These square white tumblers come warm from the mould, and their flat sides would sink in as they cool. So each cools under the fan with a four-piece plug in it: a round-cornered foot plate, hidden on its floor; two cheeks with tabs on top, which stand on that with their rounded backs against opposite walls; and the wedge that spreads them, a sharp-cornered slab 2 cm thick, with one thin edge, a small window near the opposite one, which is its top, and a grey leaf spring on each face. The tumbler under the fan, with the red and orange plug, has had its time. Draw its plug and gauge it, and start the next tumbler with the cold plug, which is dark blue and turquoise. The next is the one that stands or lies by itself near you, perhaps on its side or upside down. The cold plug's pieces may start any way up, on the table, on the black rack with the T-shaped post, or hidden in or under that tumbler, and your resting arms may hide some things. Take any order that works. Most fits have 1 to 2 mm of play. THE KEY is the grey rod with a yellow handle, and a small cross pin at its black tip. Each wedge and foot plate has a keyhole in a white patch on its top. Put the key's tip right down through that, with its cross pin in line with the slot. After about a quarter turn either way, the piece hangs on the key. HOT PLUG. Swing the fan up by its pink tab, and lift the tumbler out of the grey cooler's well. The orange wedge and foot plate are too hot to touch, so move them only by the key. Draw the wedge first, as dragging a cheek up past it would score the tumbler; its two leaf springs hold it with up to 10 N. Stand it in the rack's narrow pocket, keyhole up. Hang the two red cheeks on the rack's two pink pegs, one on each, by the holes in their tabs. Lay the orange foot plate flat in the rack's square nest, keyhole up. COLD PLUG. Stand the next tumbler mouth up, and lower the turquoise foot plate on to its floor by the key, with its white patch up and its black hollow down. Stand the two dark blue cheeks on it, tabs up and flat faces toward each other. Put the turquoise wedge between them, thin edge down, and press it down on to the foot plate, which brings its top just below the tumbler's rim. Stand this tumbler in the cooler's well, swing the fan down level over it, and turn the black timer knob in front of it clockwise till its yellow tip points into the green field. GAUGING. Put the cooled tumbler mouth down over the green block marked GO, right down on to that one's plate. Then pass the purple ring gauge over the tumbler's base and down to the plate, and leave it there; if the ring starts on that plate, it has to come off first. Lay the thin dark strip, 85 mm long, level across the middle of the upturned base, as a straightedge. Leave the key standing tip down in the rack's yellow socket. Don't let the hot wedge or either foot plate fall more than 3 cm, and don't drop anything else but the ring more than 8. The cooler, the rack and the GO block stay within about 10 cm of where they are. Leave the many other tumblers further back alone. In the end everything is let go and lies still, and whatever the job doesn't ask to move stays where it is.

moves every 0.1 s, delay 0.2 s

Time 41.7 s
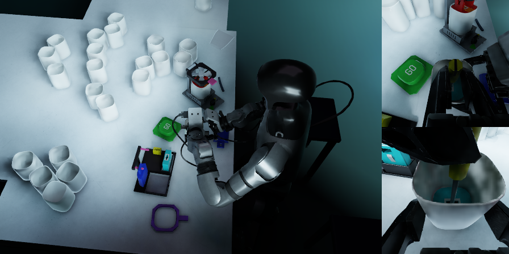C556 R513764419410543495494500600071e599737434 L512748422495550586600500506016e529730340

R501500498
R500500498
R500500498
R500500498
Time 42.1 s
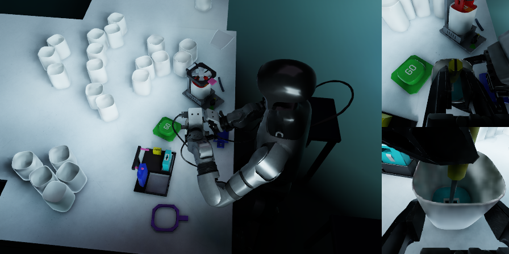C556 R513764419410543496495499600071e599737434 L513748421495551586600500506016e529730340

hold
hold
L500493501
L500485500
L500480500
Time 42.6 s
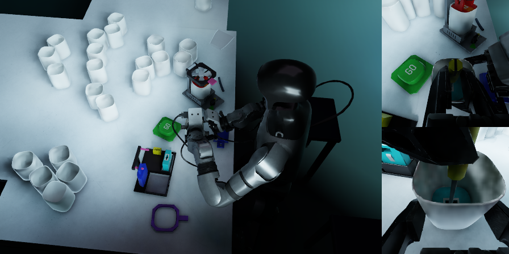C556 R513764419410543496495499600071e599737434 L512748421495551586600500506016e529730340

L500478500
L500486500
L500493500
L500498501
